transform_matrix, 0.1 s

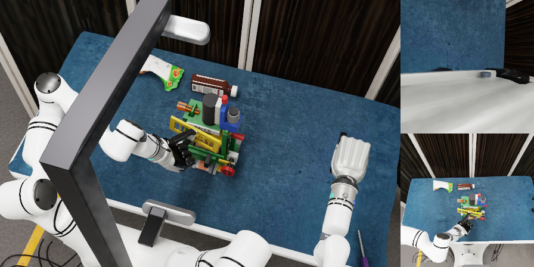R 425 -387 281, 45 31 -84, 88 1 48, 47, tips -14 70 142, -26 132 141, -27 81 80, -45 84 77, -63 89 72. L 371 -2 258, 91 -42 -1, 5 13 -99, 20, tips 11 81 138, 24 120 137, 30 85 81, 49 88 78, 67 93 74. Camera -295 -242 1502, 47 16 -87, 31 -95 0
right matrix: -0.153 0.879 0.451 0.425 0.952 0.010 0.306 -0.387 0.264 0.476 -0.839 0.281; gripper: 0.047; thumb: -0.014 0.070 0.142; index: -0.026 0.132 0.141; middle: -0.027 0.081 0.080; ring: -0.045 0.084 0.077; little: -0.063 0.089 0.072
left matrix: -0.421 0.046 0.906 0.371 -0.897 0.128 -0.424 -0.002 -0.136 -0.991 -0.013 0.258; gripper: 0.020; thumb: 0.011 0.081 0.138; index: 0.024 0.120 0.137; middle: 0.030 0.085 0.081; ring: 0.049 0.088 0.078; little: 0.067 0.093 0.074

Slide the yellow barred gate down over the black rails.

right matrix: -0.153 0.879 0.451 0.425 0.952 0.009 0.305 -0.386 0.264 0.476 -0.839 0.281; gripper: 0.053; thumb: -0.014 0.071 0.142
left matrix: -0.375 0.025 0.927 0.371 -0.923 0.079 -0.376 -0.013 -0.083 -0.997 -0.007 0.254; gripper: 0.000
